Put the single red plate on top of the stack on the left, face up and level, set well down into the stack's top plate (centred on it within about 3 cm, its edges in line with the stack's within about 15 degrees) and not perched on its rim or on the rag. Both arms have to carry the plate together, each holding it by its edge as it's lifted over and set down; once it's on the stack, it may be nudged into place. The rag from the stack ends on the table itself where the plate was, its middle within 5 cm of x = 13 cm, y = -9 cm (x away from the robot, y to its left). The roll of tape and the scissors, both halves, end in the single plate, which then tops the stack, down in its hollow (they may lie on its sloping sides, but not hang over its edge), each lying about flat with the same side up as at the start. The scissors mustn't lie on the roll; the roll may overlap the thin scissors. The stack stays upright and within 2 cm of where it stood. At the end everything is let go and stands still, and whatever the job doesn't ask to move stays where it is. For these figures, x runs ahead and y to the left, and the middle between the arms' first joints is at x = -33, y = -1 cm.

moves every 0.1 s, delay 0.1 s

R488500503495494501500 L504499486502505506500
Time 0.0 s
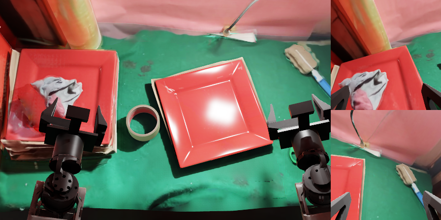C571 R575694328498536593595471513089e593699175 L453692328502534594594531487089e433696170

R476503507490488501500 L508495476504510513500
R471499511489484501500 L510497467504513516500
R474496512490485500500 L511499466503513516500
R475498511490485500500 L510498469504513516500
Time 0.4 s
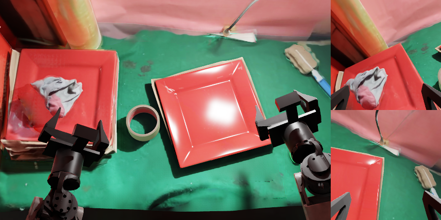C571 R564695331480549585591476534089e600700184 L456691318509530595584549477089e422688163

R473499511489485500500 L511500472504513515500
R474500511489486500500 L510502476504513515500
R474499512490486500500 L510503479504512515495
R472499512491486500500 L510503482504512516488
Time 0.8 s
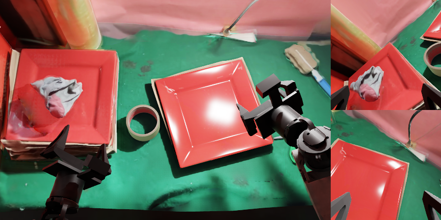C571 R548694334460559570581487557089e614698203 L460692306520529594564569466084e405674156

R471501511490485498500e589448582 L510503483504513515490
R466503511489483496500e580444591 L510503485504513514489
R460504512488481496500e567444598 L509504486504512514493
R470503512490485495500e555447586 L506502492503508509500
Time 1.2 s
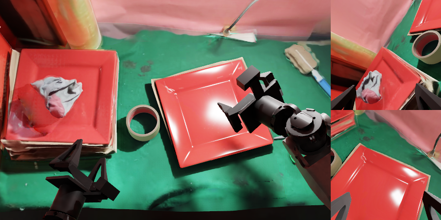C571 R539693335451562562573491567089e626692217 L463694301528529592545580461069e395665157

R465505512490484495500e544449588 L506502493503508509493e476484512
R460506512490483494500e534449591 L507503493504509511493e473482515
R464505512491484495500e526454584 L506503493503509510500
R458505513491483494500e516455586 L505503494503508510493
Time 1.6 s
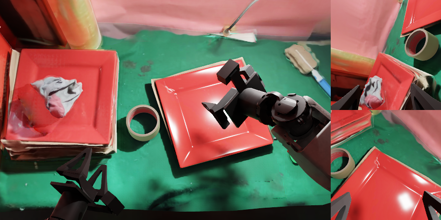C571 R529694336445566552565494576089e633685233 L466695297534530589529587460061e387658160

R453504514492483494500e507457588 L506504493503509511493
R453504514493483494500e501459585 L506504493503509510500
R448503514494483494500e493462585 L506503493503509509493
R443503514494482494500e485464585 L507504492503509510492e476482523
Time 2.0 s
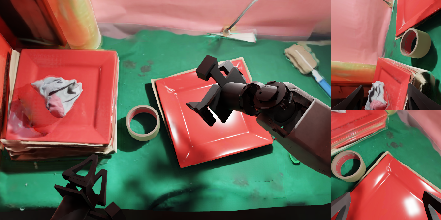C571 R519695337442570542556496583089e634679248 L467696294539531587513591461051e379652165

R441502515495482494500e480465583 L506505493502508510500e475481527
R436502514496482494500e473467583 L505504494503509511493
R432501514497482494500e466468582 L505502495504509511493
R430500513498482495500e462468580 L506503494503509510500
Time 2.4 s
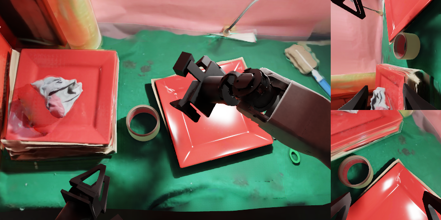C571 R506697338440573531544498590089e629673264 L470699290545535582494593464039e371645174

R429499513498482495500e458467578 L506504493503508510493e479481532
R428499513499483495500e454466575 L505504494503508511493e477479538
R429498513499483495500e452466571 L505503494504510512500e478479540
R445497512500487496500e462468558 L502497503504507507500
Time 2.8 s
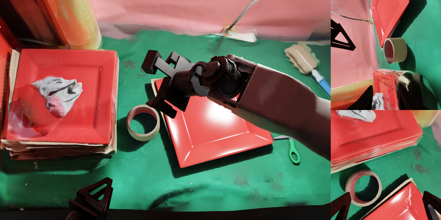C571 R490698340438576521531498595089e620666280 L472703285548541578477591467031e365639183

R448497511500488496500e462468553 L501496505502503502500
R450496511500489497500e461469548 L501497503e494494518
R451496511501489497500e459471543 L501497503e492492522
R467494509501493498500e472477530 L501496505
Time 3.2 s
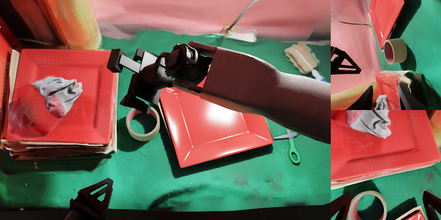C571 R475699341439578512518498598089e610659293 L472704283549542576477591465031e363636188

R471493508501495499500 L500493508503500501500
R472497508500494499500 L501498502e495495515
R468504509499493498500 Le494492520
R475501503499495499500e477480518 L499498504
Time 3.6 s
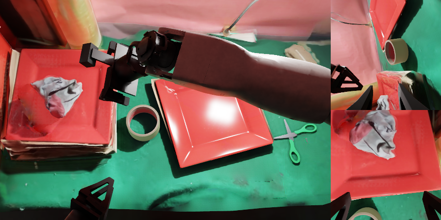C571 R463699344440580507509499600089e598652302 L473704284549542577477591466031e361635192

R474498503500495499500e476477519 L497496506
R472496508500493498500 L500502497
R468496514502494498500 L500503496e496494511
R474496505501495500500 L500502498e496494512
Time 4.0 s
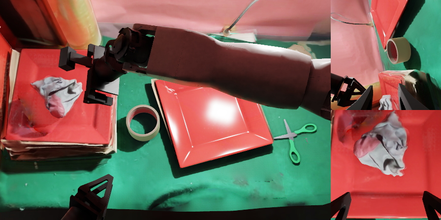C571 R452699345441581502501499600089e587646308 L472703285548540578476592468031e360634196

R479499500500496500500 L499498503
R484503503499497499500 L499498503
R487505506499497498500 L500501498
R487501504499497499500 L500501498
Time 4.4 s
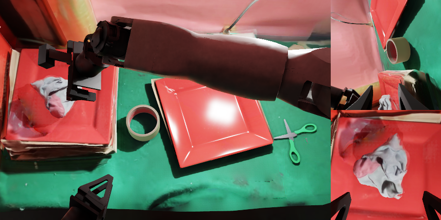C571 R444700344442581497494500600089e578643311 L472702286548540578476592468031e359633198

R488498504
R490498503500499499500
R494501504500499499500
R494500504500499499500 Le498497506
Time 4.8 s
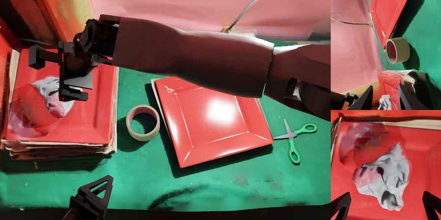C571 R439699344442582495491500600089e573642312 L472702286548540578476592468031e359632198

R494501503500498499500 Le498497506
R494502503 L500499502
R496500503 L500499502
R500500503
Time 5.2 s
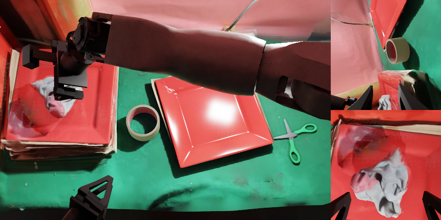C571 R437699344443582494489499599089e570641312 L472702286548540578475592468031e359632199

R503501503
R503501504
R502500503
R501500502
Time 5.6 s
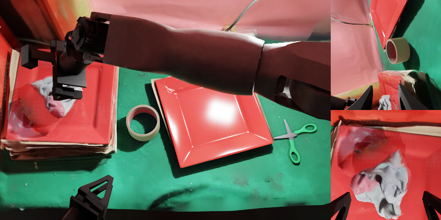C571 R437699344443582494489500599089e570641312 L472702286549540578475592468031e359632199

hold
hold
R493512497500499500500
R487524495
R489520495
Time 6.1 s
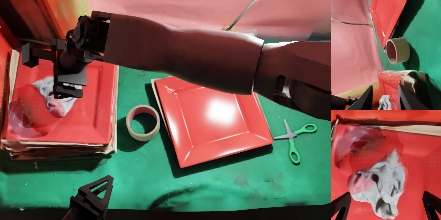C571 R436702347443582495490498599089e568642312 L472702286549540578475592468031e359632200

R489519491
R490519495e489519491
R491519498e488521490
R494515495
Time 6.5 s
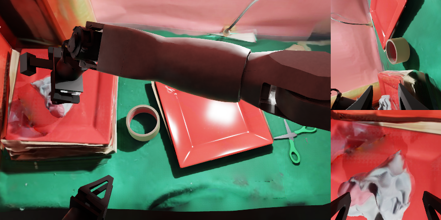C571 R432708346443582496489497599089e564646310 L472702286549540578475592468031e359632200

R495513494
R495510497
R495510498
R495508498
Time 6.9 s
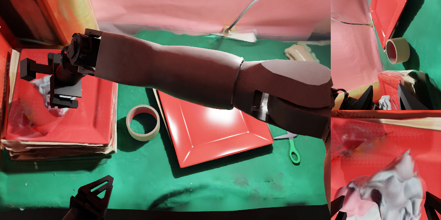C571 R431713344443582494489499599089e562650308 L472702286549540578475592468031e359632200

R496508498e495511494
R496509498e495513493
R496511495
R497508496
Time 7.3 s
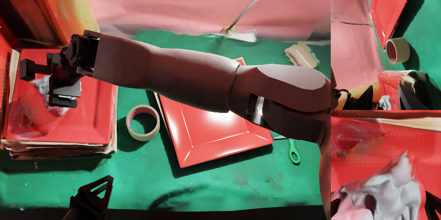C571 R430716344443582495489499599089e560652306 L472702286549540578475592468031e359632200

R497503497499499501495
R498501498499499501495
R499501499500500500492
R499500499500500500492
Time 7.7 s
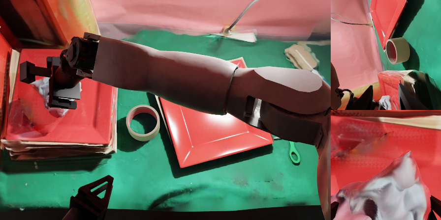C571 R429717344443582494488499599080e559653306 L472702286549540578475592468031e359632200

R499500498500500500492
R499500499500500500492
R500501499500500500492
R500501500500500500492
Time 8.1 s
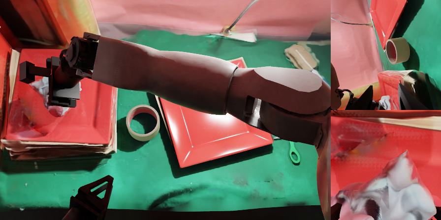C571 R429716344442582494488499599075e559653306 L472702286549540578475592468031e359632200

R500500500500500500495
R500500500500500500495
R500501500500500500506
R500500500
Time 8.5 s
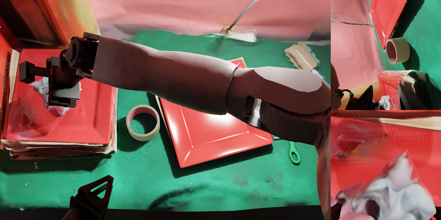C571 R429716344442582494488499599075e559653306 L472702286549540578475592468031e359632200

hold
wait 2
R504479502
R508457504500501500500
R519461510500505500500
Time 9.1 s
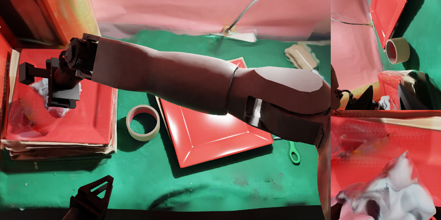C571 R430713341444582492487501599075e562652307 L472702286549540578475592468031e359632200

R529471524501509501500
R532491520500509499500
R535503517499509498500
R534504515499510499500
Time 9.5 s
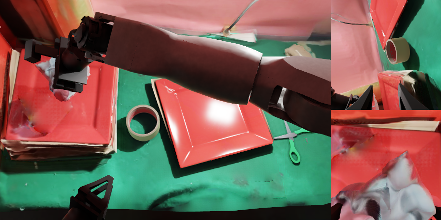C571 R441704350443582501500498600075e571650308 L472702286549540578475592468031e359632200

R534500516500511501500
R523499511500507501500
R527502513499507500500e522494500
R531501516499509500500e525493500
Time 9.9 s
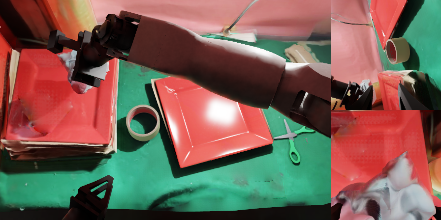C571 R451705355443582507513501599075e582652306 L472702286549540578475592468031e359632200

R534498518500510499500
R526495518501508500500
R526499515500508500500
R530500515500510500500e523495497
